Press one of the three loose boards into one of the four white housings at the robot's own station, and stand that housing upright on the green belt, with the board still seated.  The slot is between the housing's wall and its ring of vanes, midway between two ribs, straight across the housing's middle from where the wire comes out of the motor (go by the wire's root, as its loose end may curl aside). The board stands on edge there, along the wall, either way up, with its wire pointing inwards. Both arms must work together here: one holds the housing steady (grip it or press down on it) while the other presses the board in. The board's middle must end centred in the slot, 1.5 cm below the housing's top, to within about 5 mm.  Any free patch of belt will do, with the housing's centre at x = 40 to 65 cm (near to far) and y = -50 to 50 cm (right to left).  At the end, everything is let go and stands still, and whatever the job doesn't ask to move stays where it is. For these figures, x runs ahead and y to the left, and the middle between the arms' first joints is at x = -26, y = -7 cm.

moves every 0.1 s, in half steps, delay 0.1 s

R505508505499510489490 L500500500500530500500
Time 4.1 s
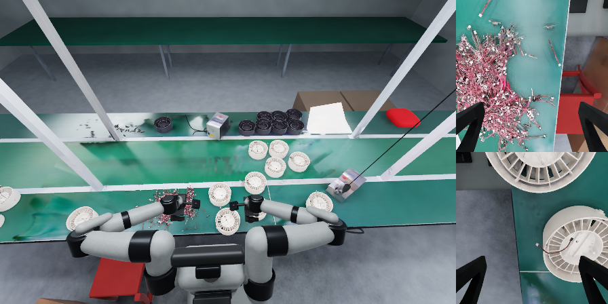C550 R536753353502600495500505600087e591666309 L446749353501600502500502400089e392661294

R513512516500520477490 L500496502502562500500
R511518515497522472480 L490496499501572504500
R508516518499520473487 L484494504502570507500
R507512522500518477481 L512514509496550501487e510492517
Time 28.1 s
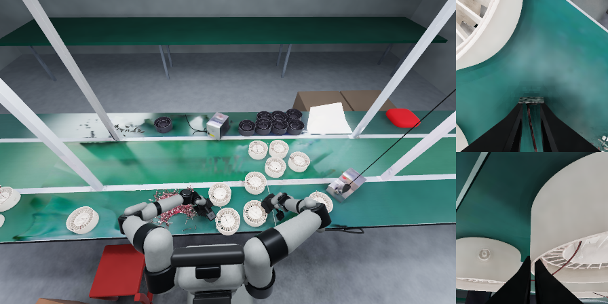C550 R558776378467587537429502430004e582662317 L476780362515596478418499443017e409689321

L518414502502530500490
L533436500502534500490
L552460499500538500490
L571474495500542500490
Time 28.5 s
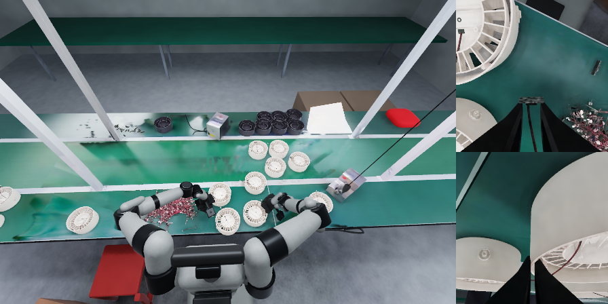C550 R558776378467587537429502430004e582662317 L483769361509596474407500464017e413685324

L577482499502542500490
L572486500502542500490
L545490503502526500490
L546490505502524500490
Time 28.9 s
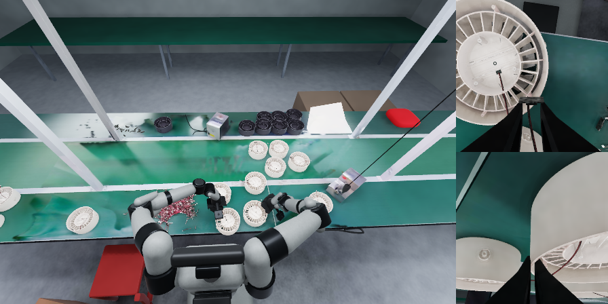C550 R558776378467587537429502430004e582662317 L496767359505596473401501485017e421687330

L551492503501534502490
L543492503502526500490e551488527
L554486497502526499490e557482527
L555488502501532502490
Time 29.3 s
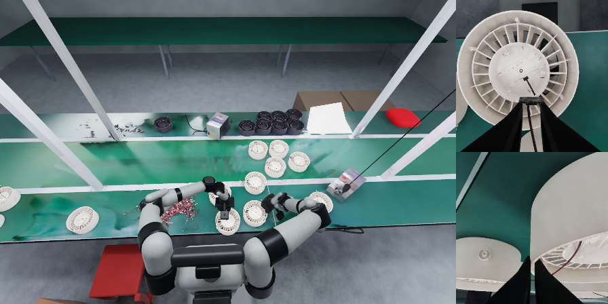C550 R558776378467587537429502430004e582662317 L504766359498596473400500506017e432688335

L543492501502524500490
L555490493500528498490
L554492497501536502490e581484521
L547492504502526500490e570474518
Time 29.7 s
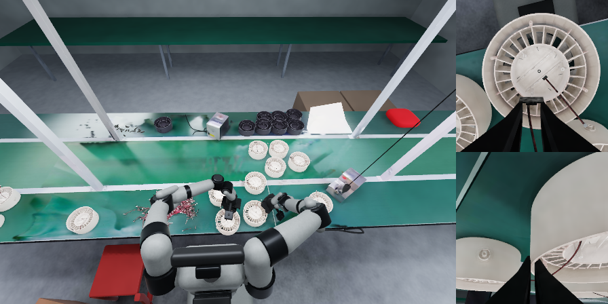C550 R558776378467587537429502430004e582662317 L512766358493596473403499523017e442687338

L559484496502528499490
L561488497500534500490
L542494498501524502490
L558488492500526498490e579480499
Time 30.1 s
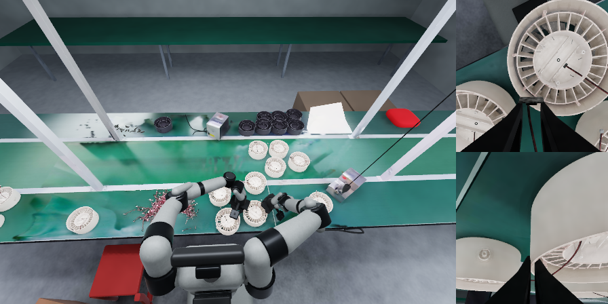C550 R558776378467587537429502430004e582662317 L524763357489596475409500542017e459684340

L554492497500532500490e597474494
L546490499502526500490
L554486491501524496490
L542494496500526498490
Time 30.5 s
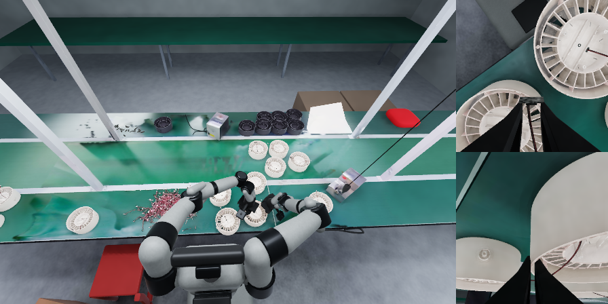C550 R558776378467587537429502430004e582662317 L533762357485597479418500558017e474682338

L534502496500524502490e582490477
L531500491500516500490e563488481
L525502490499508498490
L512512493
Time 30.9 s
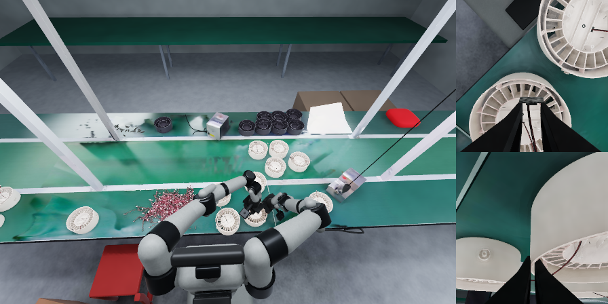C550 R558776378467587537429502430004e582662317 L538762356483597481424499565017e483682335

L499520498
L499518498
L501512496
L501510496
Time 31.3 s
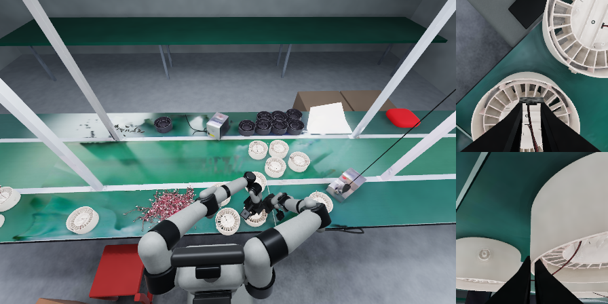C550 R558776378467587537429502430004e582662317 L538766356483597480424500565017e484684335

L498510500
L499512498
L499508498
L499504498
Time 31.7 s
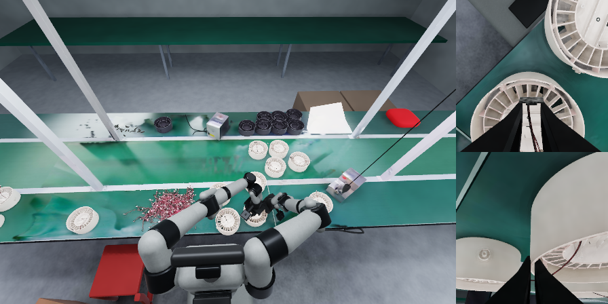C550 R558776378467587537429502430004e582662317 L538768356483597480424500565017e485685335

hold
hold
hold
L496500499
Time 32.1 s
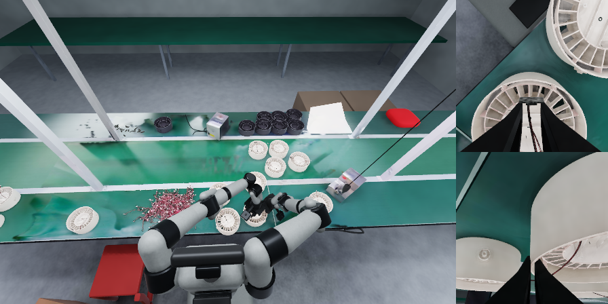C550 R558776378467587537429502430004e582662317 L538768356483597480424500565017e485686335

hold
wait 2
L499508496500498500490
L501518490
L501526494
